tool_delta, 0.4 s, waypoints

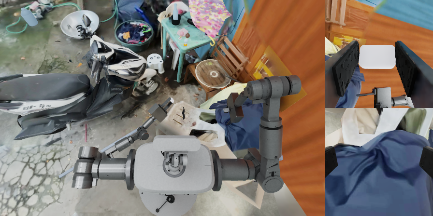R 434 1050 492, -1 100 -1, 1 1 100, 94. L 53 1108 654, 71 -30 64, -39 -92 -1, 38. Camera 1843, -1 88 47, 100 1 0

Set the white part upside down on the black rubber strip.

R500500500500500500500 L499533507484507479462
